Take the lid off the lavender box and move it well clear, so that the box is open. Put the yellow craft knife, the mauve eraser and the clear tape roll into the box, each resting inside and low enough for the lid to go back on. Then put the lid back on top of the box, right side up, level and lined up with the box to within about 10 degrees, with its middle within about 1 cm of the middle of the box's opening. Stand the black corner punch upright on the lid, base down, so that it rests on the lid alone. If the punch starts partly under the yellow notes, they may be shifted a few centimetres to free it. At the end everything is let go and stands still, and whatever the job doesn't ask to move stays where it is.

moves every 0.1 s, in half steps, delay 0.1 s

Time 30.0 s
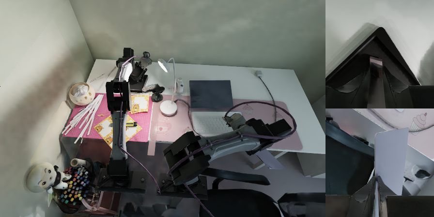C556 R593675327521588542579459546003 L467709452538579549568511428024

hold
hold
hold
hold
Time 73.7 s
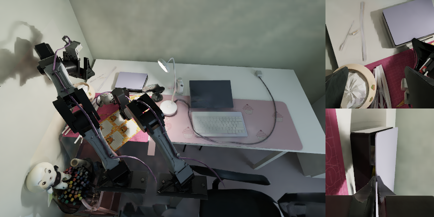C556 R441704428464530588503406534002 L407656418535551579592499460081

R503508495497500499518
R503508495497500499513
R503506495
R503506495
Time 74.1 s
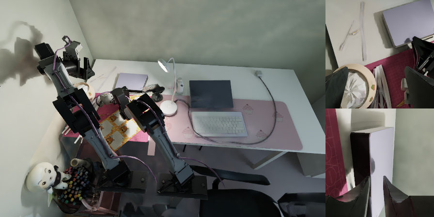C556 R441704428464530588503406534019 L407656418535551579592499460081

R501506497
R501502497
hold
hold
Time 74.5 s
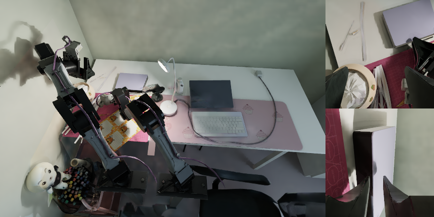C556 R441705428464531588503406534019 L407656418535551579592499460081

hold
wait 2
R494494496
R490488491501500504500
R492476488
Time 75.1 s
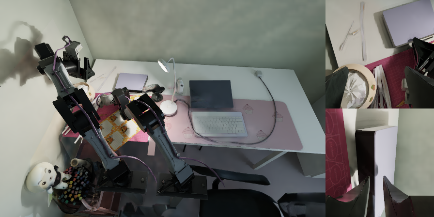C556 R441706428464532588502406535019 L407656418535551579592499460081

R488464483
R490428482504500505500
R496392482506502506500
R499368490510504511500
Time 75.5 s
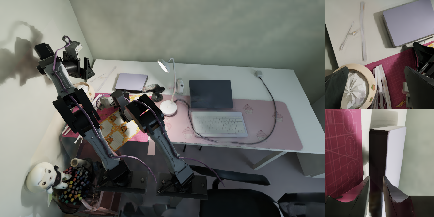C556 R441707424464537586499408539019 L407656418535551579592499460081

R510366480508506512500
R521384463501508510500
R526406459496508508500
R532420451493510511500 L509504501499502503500
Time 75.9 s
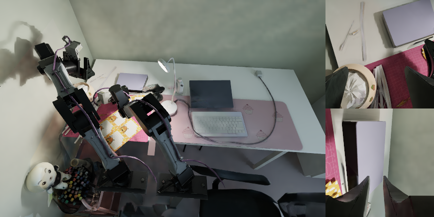C556 R444693420464538585500408540019 L407656418535551579592499460081

R540432444489512510500 L517508501
R548442435487512511500 L521510499497504503500
R533446453494512513500 L521500499499504504500
R533446453492512513500 L543500502499508509500
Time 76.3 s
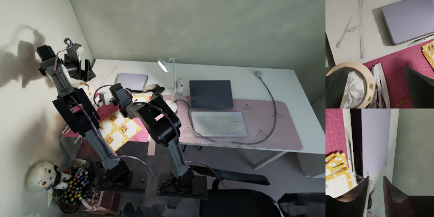C556 R451687410467546583502413549019 L407660417535552578592497461081

R540452444487512511500 L559508501496512512500
R547450433484514510500 L574506500496514514500
R533446453494512513500 L558486502503512516500
R531448454494512513500 L556482498504510518500
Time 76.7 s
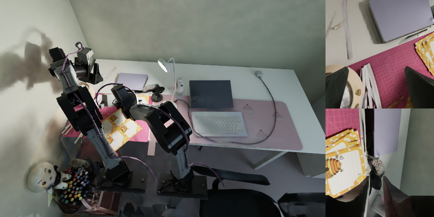C556 R458684401471555578504419559019 L416667418539558572590495456081

R540460444487512511500 L561486498502512518500
R547460433484512510500 L573498498500514519500
R530454452492510513500 L559492501501512516500
R528454452492510513500 L556494498501512516500
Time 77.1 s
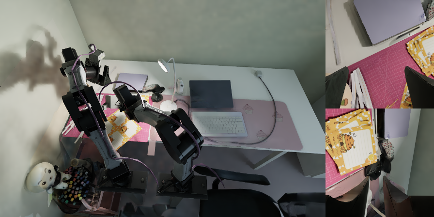C556 R466681391475563574508426566019 L426671418540562567587498451081

R533464442487510511500 L559496499501510516500
R539464434482510510500 L571500499499514517500
R524462452490508514500 L559492499501512515500
R527464455491510516500 L557494500501510515500
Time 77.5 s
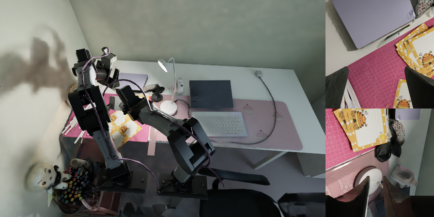C556 R473677381479570568512433573019 L437677418541567561584499445081

R538470451487510513500 L559498499501510516500
R550468443483512512500 L572502501499514517500
R532470464490510514500 L555492500501510515500
R538470470492512515500 L553494501501510515500
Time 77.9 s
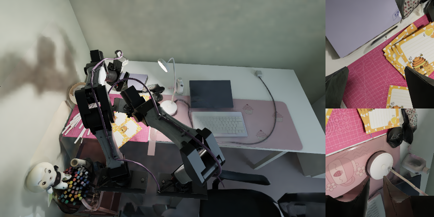C556 R481674372481576562516440578019 L448682418541572556579501439081

R550474466489512512500 L557504500498508513500
R564470459487514513500 L572512501496512514500
R540474476494510513500 L553506501499508511500
R540476480494510515500 L550510504499506509500
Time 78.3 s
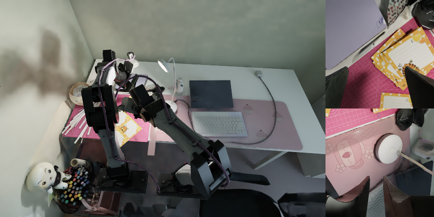C556 R490671366483580557523447581019 L458684418540576551575505434081

R554482478489512512500 L552518503496504508500
R569478474489514512500 L565524505494504508500
R543474483496508512500 L554526503494504506500
R543474490498506511500 L550528504493502504500
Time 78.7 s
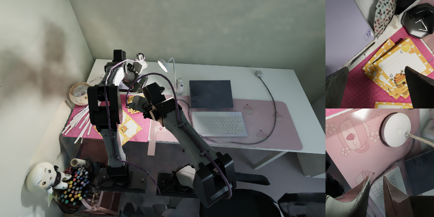C556 R501670361486584552533454583019 L467686418540578549572507431081

R554476490498506511500 L547526509
R571470491498510511500 L559524512
R547468495501504510500 L551520508497500503500
R546466497501502510500 L546518505
